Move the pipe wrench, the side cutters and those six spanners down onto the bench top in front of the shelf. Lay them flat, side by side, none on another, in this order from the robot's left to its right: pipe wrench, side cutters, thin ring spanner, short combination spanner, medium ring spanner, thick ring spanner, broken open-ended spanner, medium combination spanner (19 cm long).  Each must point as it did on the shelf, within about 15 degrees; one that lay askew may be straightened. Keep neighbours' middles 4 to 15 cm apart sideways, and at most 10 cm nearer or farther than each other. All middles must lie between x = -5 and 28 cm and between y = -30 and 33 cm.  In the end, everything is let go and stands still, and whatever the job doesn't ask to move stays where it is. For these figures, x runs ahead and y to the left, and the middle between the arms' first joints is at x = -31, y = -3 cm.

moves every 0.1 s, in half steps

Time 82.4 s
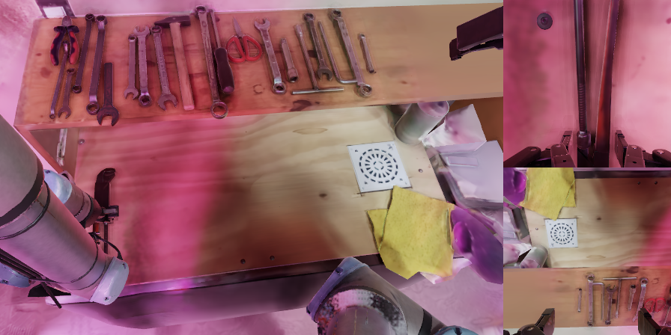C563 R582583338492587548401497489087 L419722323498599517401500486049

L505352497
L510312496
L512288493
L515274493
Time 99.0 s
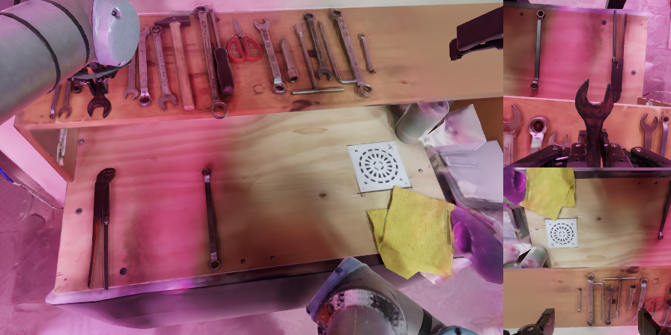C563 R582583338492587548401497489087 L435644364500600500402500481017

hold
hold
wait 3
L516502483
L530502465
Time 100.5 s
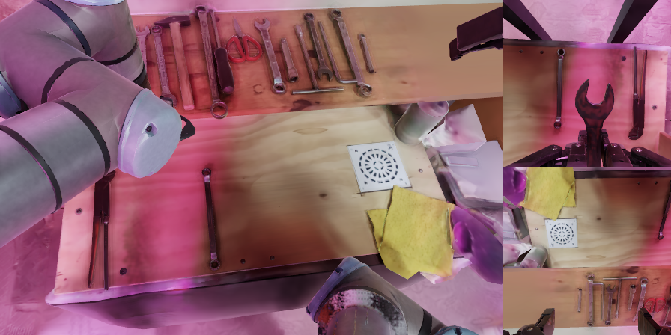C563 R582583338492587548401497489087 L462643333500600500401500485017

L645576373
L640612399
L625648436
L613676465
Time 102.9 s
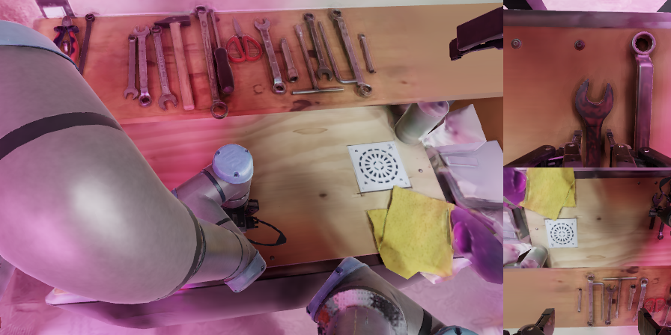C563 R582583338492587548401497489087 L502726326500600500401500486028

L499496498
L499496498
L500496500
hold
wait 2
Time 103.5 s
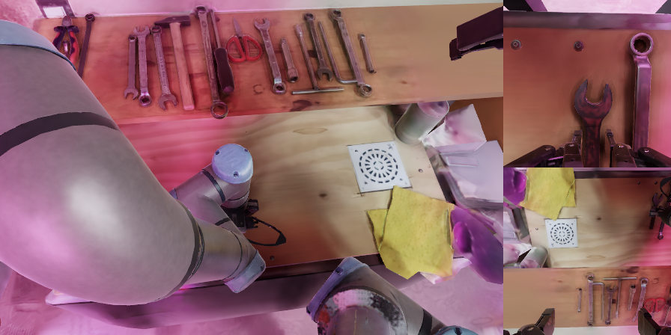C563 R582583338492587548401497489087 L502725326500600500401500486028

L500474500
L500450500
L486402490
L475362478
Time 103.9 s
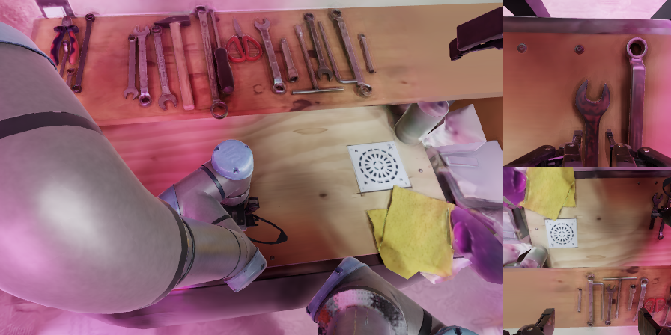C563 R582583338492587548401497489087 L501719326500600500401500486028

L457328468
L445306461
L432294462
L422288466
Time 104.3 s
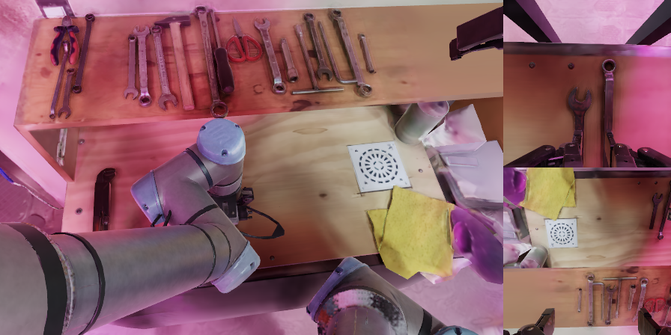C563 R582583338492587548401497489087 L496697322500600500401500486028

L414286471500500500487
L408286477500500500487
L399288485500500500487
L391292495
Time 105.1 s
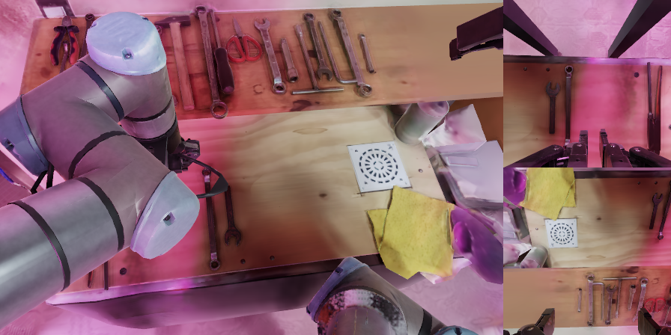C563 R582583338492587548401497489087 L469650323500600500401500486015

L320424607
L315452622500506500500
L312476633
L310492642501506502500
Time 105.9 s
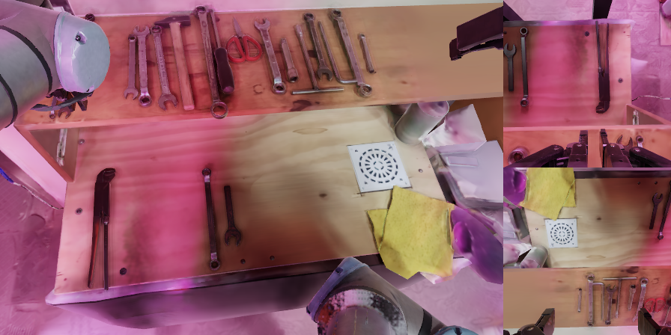C563 R582583338492587548401497489087 L425642354500600500400500491015

L355506611498504501500
L382506590
L421506559
L452504537
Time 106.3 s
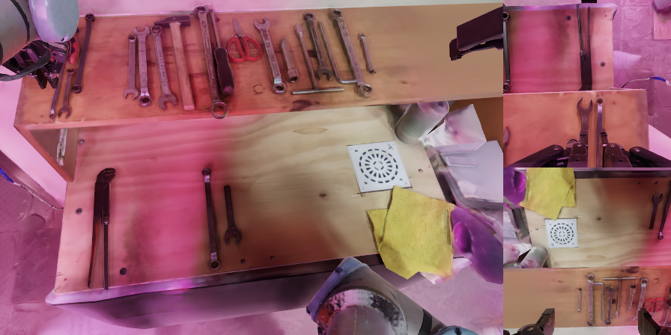C563 R582583338492587548401497489087 L410642365500600500400500492015

L472504520
L486502511
L493502507
L496502505
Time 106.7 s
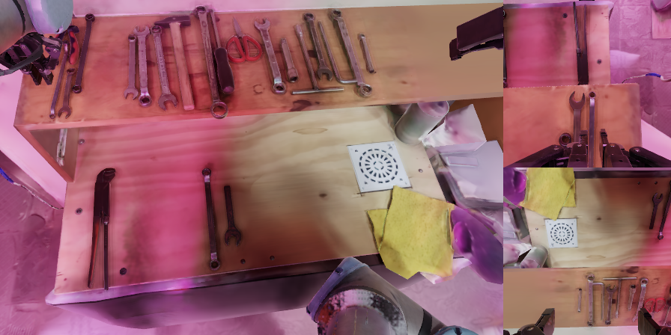C563 R582583338492587548401497489087 L408643367500600500400500492015

L499504503
L500502500
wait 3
L500514507
L499526517
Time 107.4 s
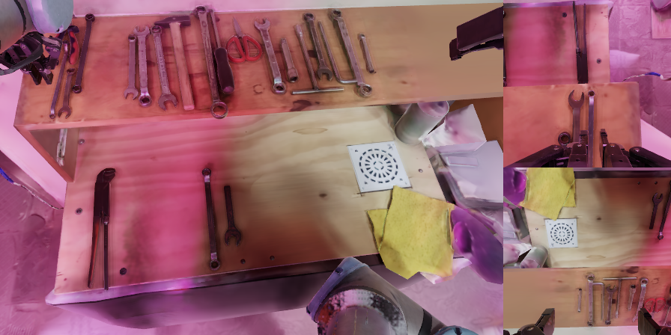C563 R582583338492587548401497489087 L408643368500600500400500492015

L499540517
L497550514
L498554508
L498556504
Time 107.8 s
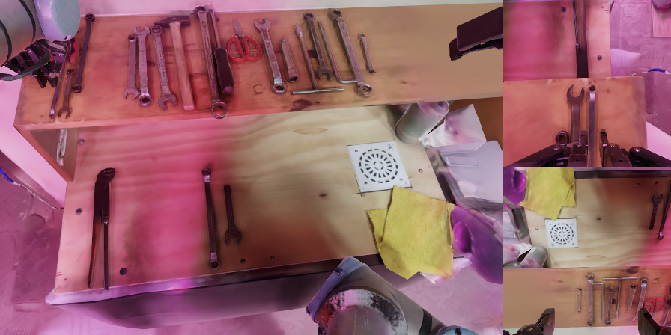C563 R582583338492587548401497489087 L408648369500600500400500492015

L498548501
L500542500
L499532498
L499524498
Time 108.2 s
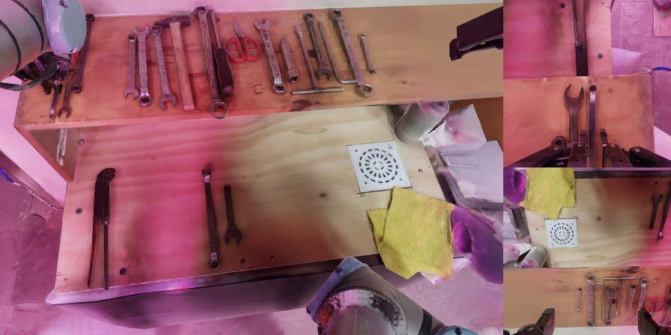C563 R582583338492587548401497489087 L408653370500600500400500492015

L499516498
L499510498
L499506498
hold
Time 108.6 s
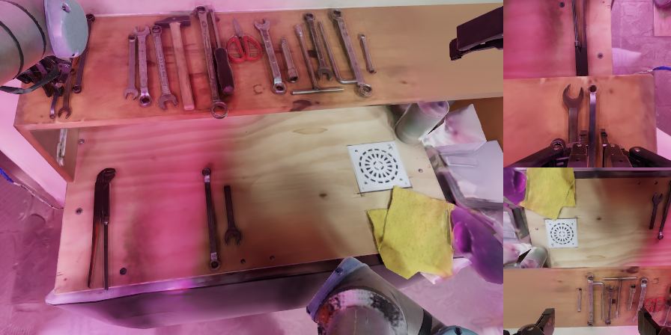C563 R582583338492587548401497489087 L408655370500600500400500492015

L500502500500500500485
L500500500500500500485
L500500500500500500485
hold
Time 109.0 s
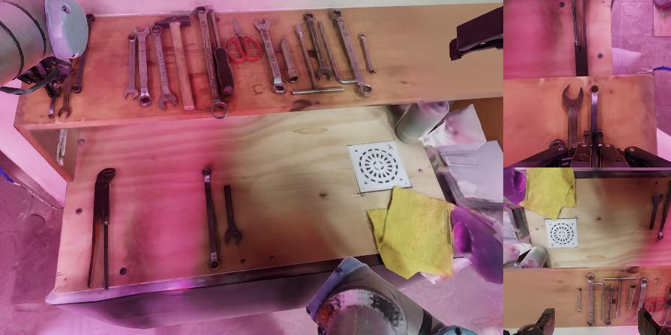C563 R582583338492587548401497489087 L408655370500600500400500492007

L500486500500500500493
L500472500500500500493
L501450494500500500493
L502428492
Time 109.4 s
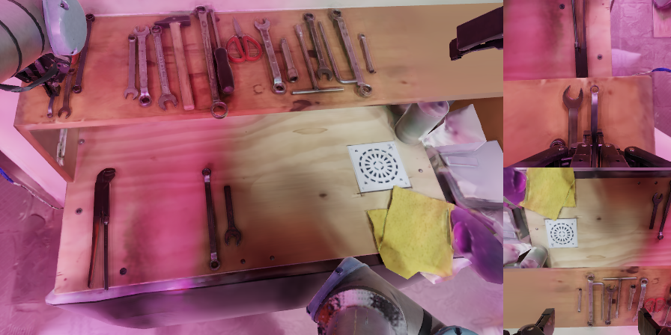C563 R582583338492587548401497489087 L408653369500600499400500492007

L504426483
L504428476
L505448481
L503464486
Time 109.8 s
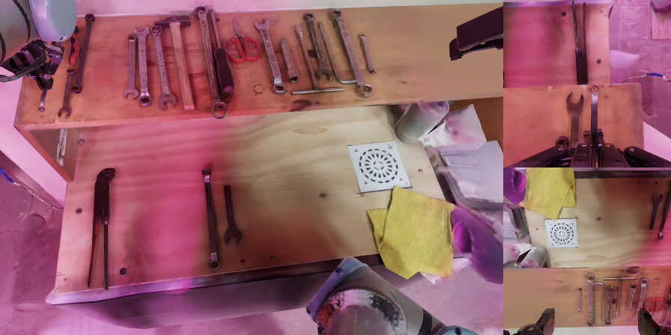C563 R582583338492587548401497489087 L408645367500600499400500492007

L502478492
L502486496
L502490499
L503494501
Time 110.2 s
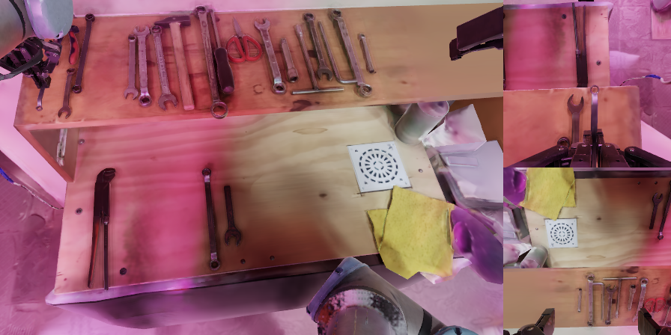C563 R582583338492587548401497489087 L408644366500600499400500492007

L501496502
hold
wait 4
L512502478
L525502456
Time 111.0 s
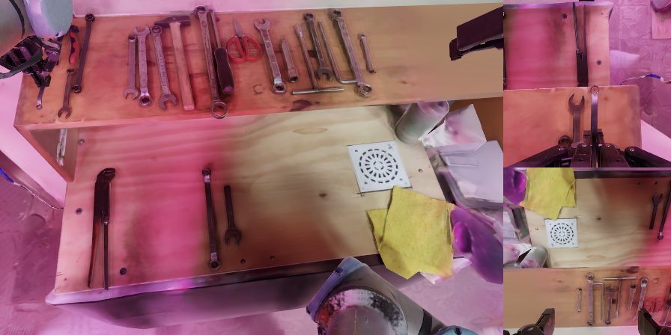C563 R582583338492587548401497489087 L408643366500600500400500492007

L548500411500498500493
L569498372
L587498340500496500493
L599498318500494500493
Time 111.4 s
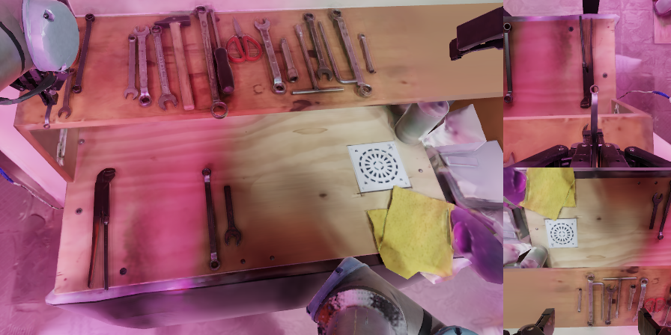C563 R582583338492587548401497489087 L416642353500600500400500491007

L605500305500494500493
L608500299500494500493
L610506295
L609510293499494498493
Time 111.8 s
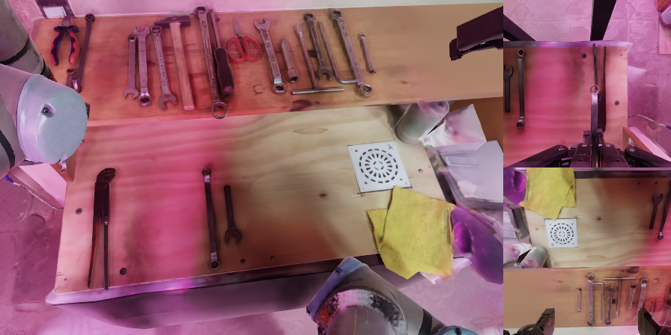C563 R582583338492587548401497489087 L429642329500600500401500489007

L608546310
L606580326
L592630372
L580668413
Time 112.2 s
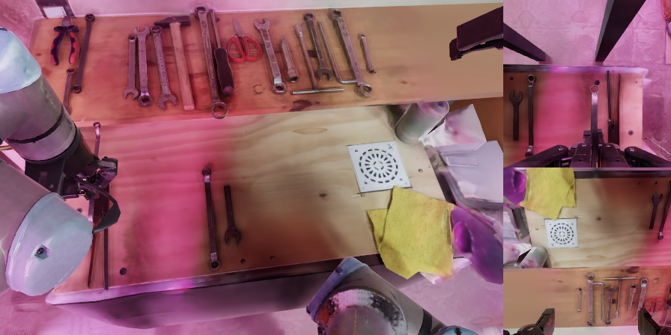C563 R582583338492587548401497489087 L442650309500600500401500487007

L567698449
L557714474
L549724491
L542728502
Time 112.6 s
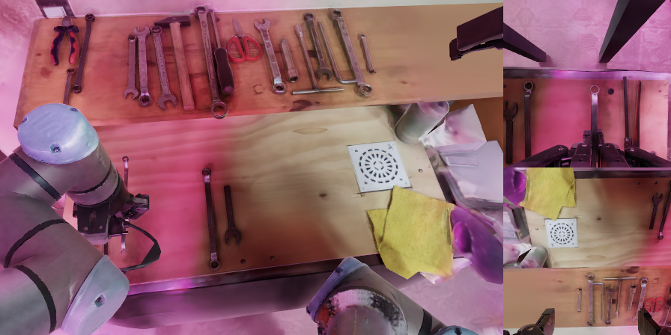C563 R582583338492587548401497489087 L450672305500600500401500487007

L529726517
L518724529
L506706536
L498688542
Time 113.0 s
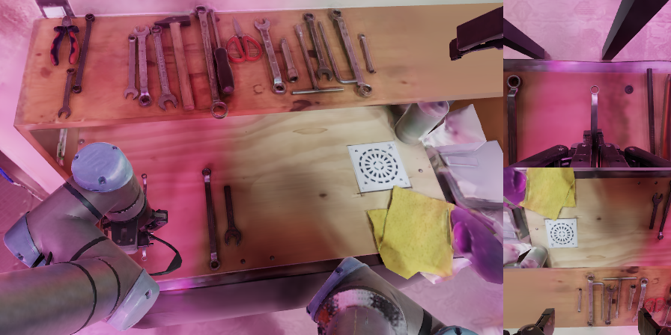C563 R582583338492587548401497489087 L454701309500600500401500487007

L493662535
L495640529
L494614518
L495592510
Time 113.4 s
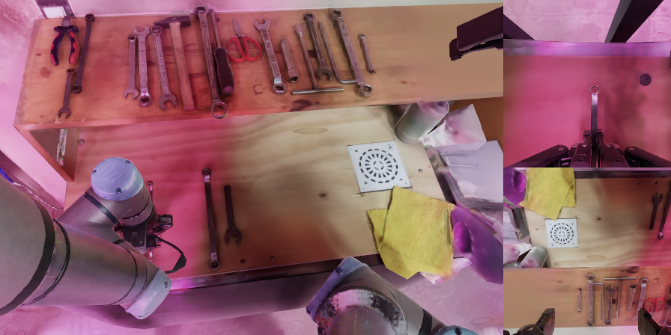C563 R582583338492587548401497489087 L453717312500600500401500487007

L496564505
L497540502
L497522499500498500514
L499510498500498500514
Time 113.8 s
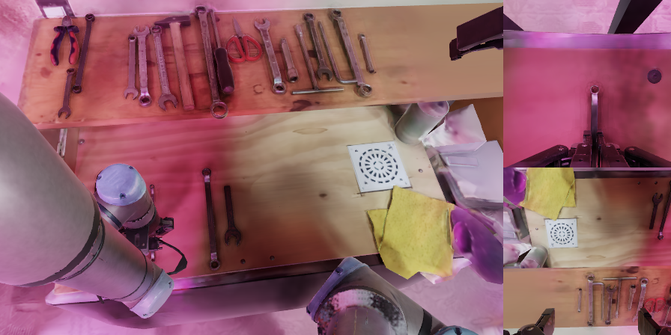C563 R582583338492587548401497489087 L453725313500600500401500487007

L499504498500498500514
L499502498500500500514
L499500498500500500506
hold
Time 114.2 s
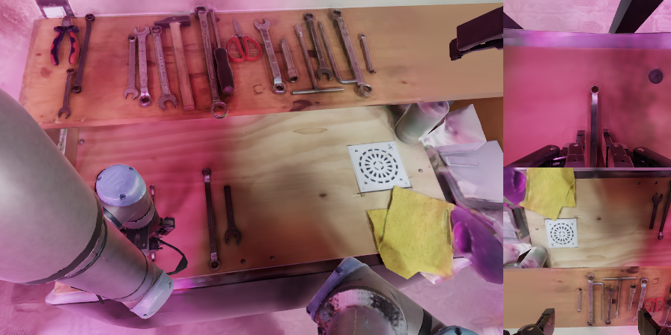C563 R582583338492587548401497489087 L453725313501600500401501486021

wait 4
L500474500
L500450500
L496400500
L490358499
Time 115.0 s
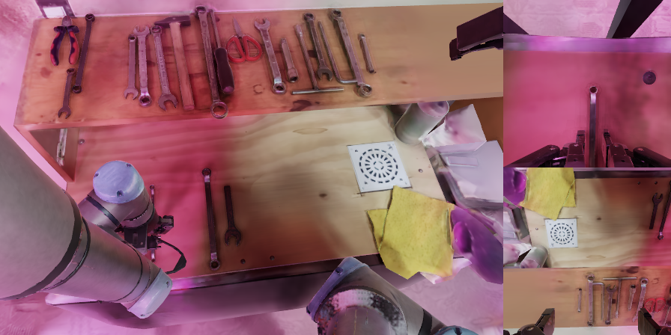C563 R582583338492587548401497489087 L453719313500600500401500486021

L483320499
L476294499
L468280498
L467272499
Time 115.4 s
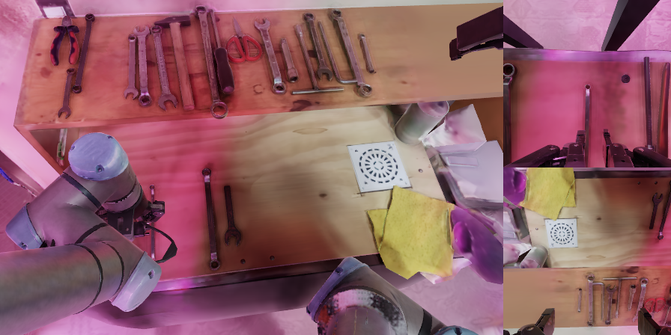C563 R582583338492587548401497489087 L450696313500600500401500486021

L463268502
L460266504
L452272521
L445276537
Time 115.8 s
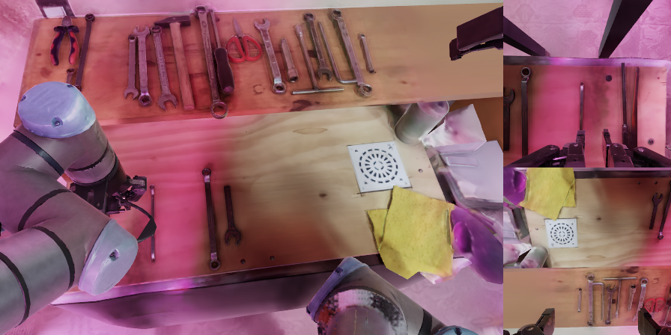C563 R582583338492587548401497489087 L446669314500600500401500486021

L428300573
L416324604500502500500
L403368640
L394406667500504500500
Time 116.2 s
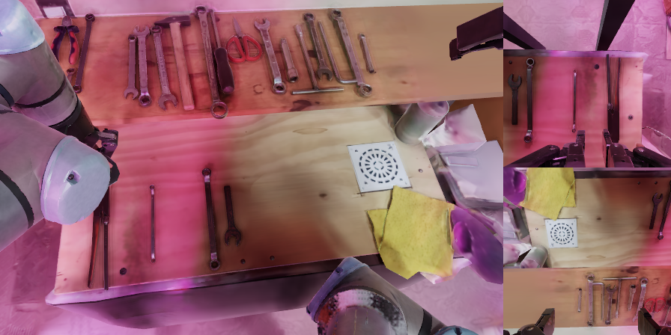C563 R582583338492587548401497489087 L437647326501600500401501487021

L389446685500506500500
L387472697
L390490695
L395500688501504502500
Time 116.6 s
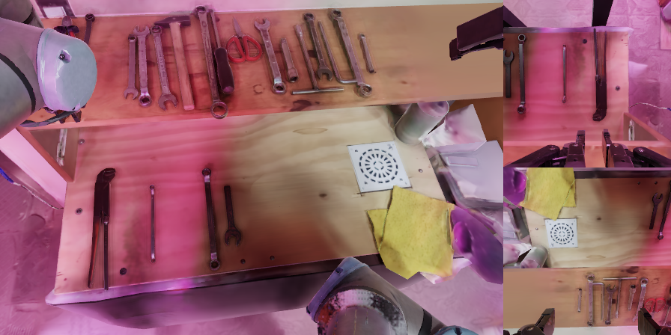C563 R582583338492587548401497489087 L426642345501600500401501489021

L413504655
L430506626
L451504584
L471504551
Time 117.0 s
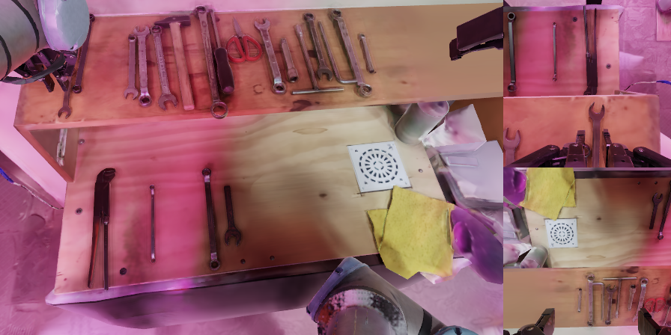C563 R582583338492587548401497489087 L416643363500600500400500490021

L483502529
L492502514
L495500508
L498500504
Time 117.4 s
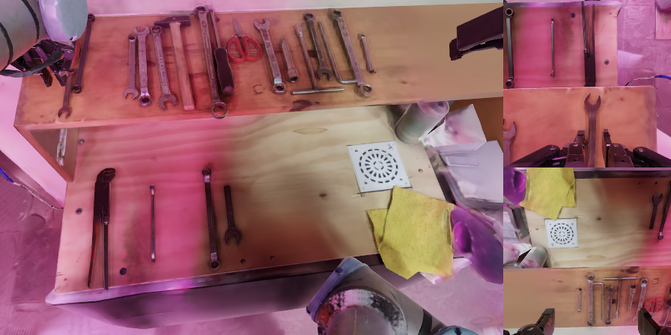C563 R582583338492587548401497489087 L414643367500600500400500490021

hold
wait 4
L500530500
L500562500
L500576500
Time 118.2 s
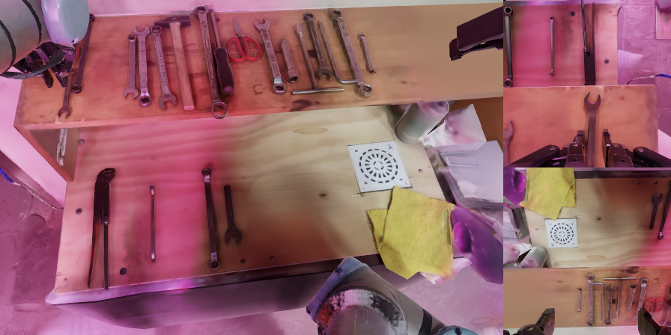C563 R582583338492587548401497489087 L414646367500600500400500490021

L502580499
L501564497
L501548497
L501532497
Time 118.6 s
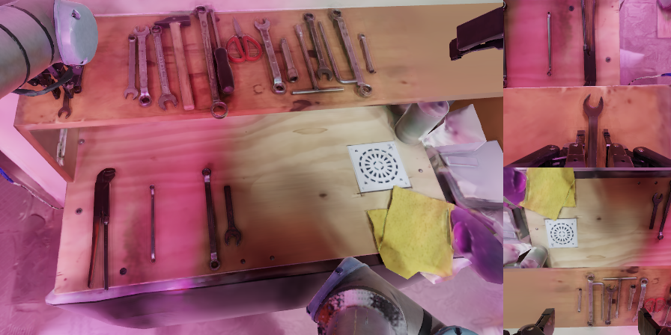C563 R582583338492587548401497489087 L414654367500600500400500490021

L500520500
L500512500
L500506500
L500504500499502498479
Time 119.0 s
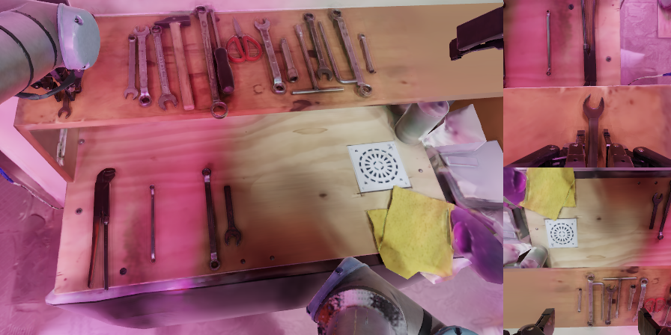C563 R582583338492587548401497489087 L414655367500600500400500490021

L501502497499502498479
L501502497499502498479
hold
L500486500500500500490
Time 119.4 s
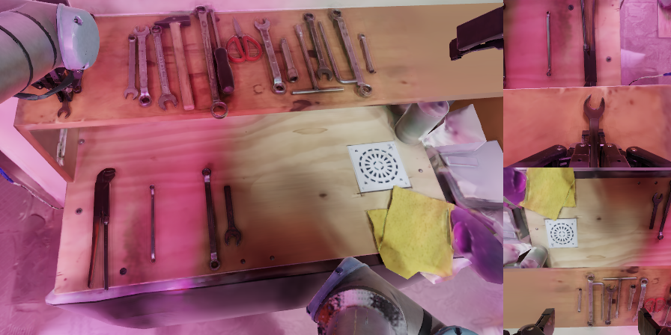C563 R582583338492587548401497489087 L414655367501600500400501491010

L500472500500500500490
L501450494498500501490
L502428492
L504426483
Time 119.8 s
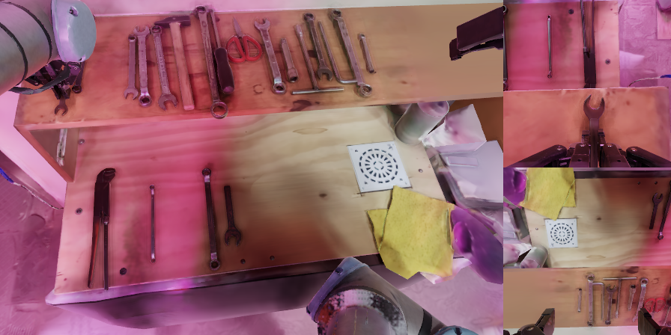C563 R582583338492587548401497489087 L414651366500600499400500491010

L504430476
L505448481
L503464486
L502478492
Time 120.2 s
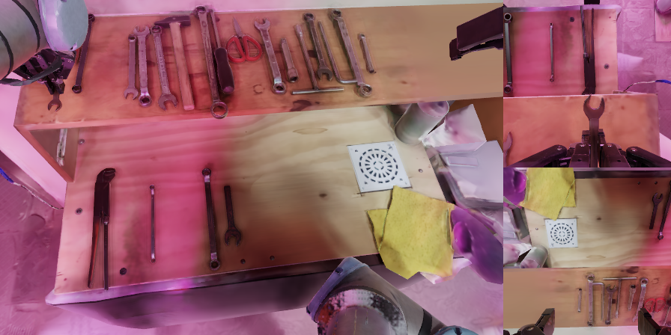C563 R582583338492587548401497489087 L414645364500600499400500491010

L501486497
L500492500
L499496503
hold
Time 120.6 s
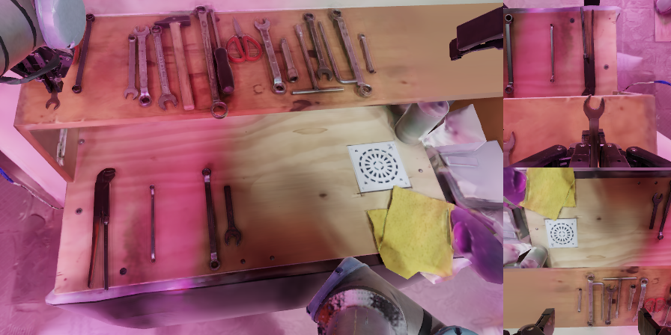C563 R582583338492587548401497489087 L414643363500600499400500491010

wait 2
L501504502
L500504500
L500504500
hold
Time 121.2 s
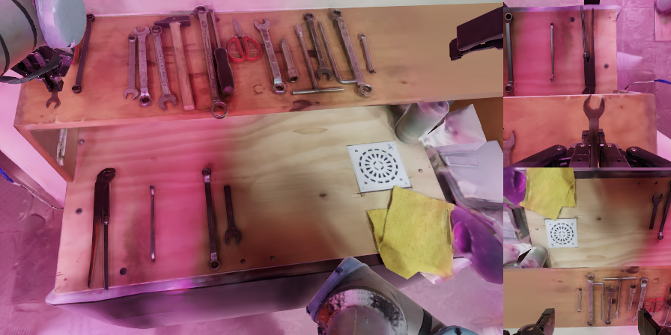C563 R582583338492587548401497489087 L414643364500600500400500491010

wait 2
L516500481
L532500461
L565498422502498499490
L591494392502496499490
L615494363
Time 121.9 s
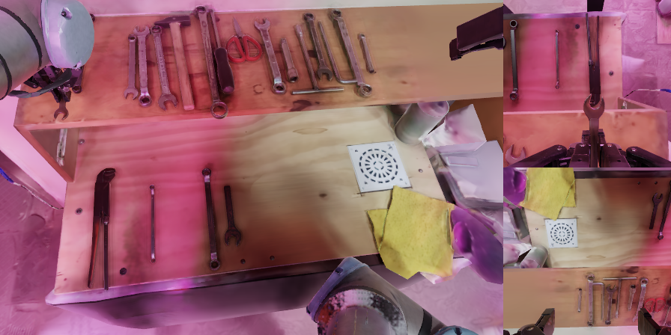C563 R582583338492587548401497489087 L419644358500600499400500491010

L629494344500494500490
L639498334
L645504328500494500490
L642538339
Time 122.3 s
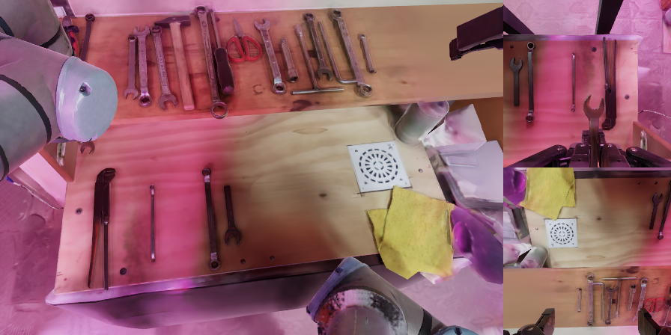C563 R582583338492587548401497489087 L437643337500600499401500488010

L637570353502494499490
L617620389
L598658423
L579688456
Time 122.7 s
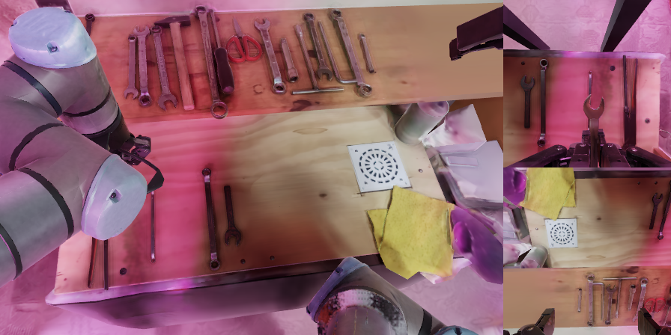C563 R582583338492587548401497489087 L452656323500600500401500486010

L563706477
L555716490
L550722497
L544722499
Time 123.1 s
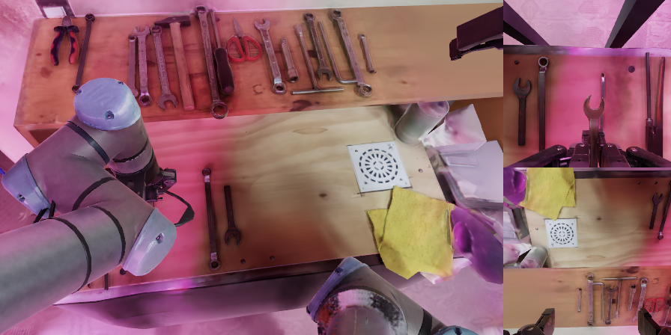C563 R582583338492587548401497489087 L460681322501600500401501486010

L539724499
L528708499
L520694497
L511666498
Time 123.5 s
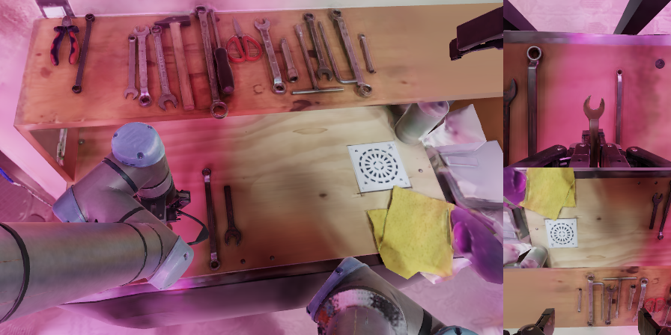C563 R582583338492587548401497489087 L464707322501600500401501486010

L505644497
L502614496
L501590497
L502560499
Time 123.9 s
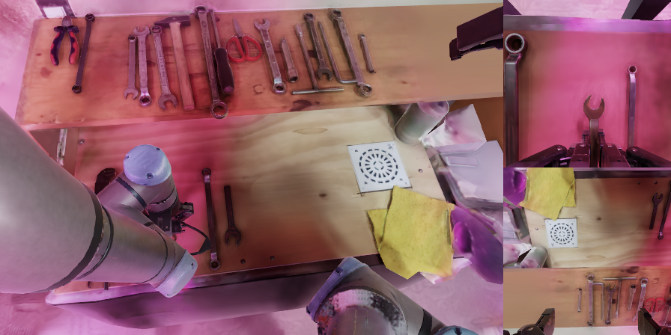C563 R582583338492587548401497489087 L464722321500600500401500486010

L503538501
L503520501500500500514
L503510501500500500511
L501504502500500500511
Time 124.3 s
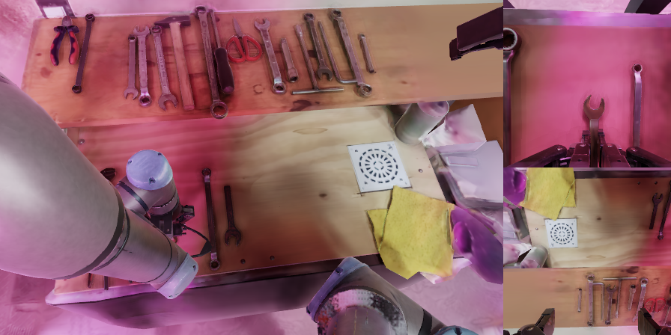C563 R582583338492587548401497489087 L464725321500600500401500486013

L501500502500500500511
hold
hold
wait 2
L500474500
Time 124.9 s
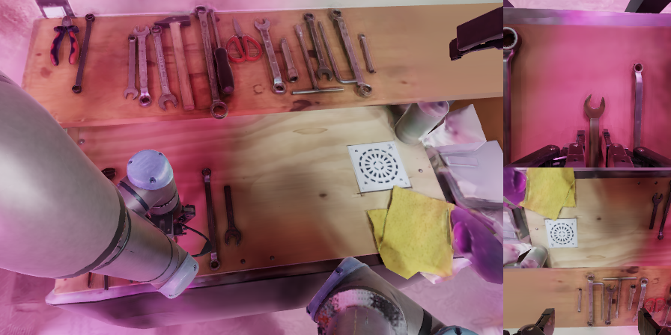C563 R582583338492587548401497489087 L464726321500600500401500486021

L500448500
L494398499
L486358497
L477322498
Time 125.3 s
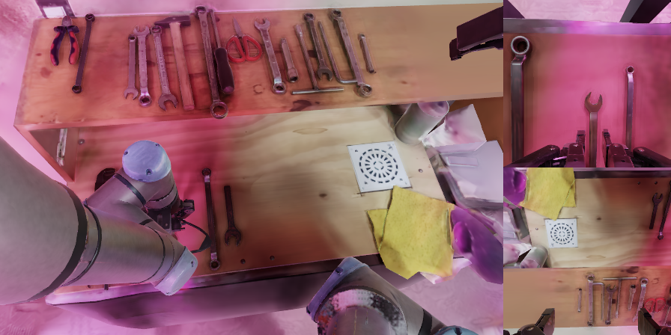C563 R582583338492587548401497489087 L464715322500600500401500486021

L469298496
L465284496
L460276496
L458272500
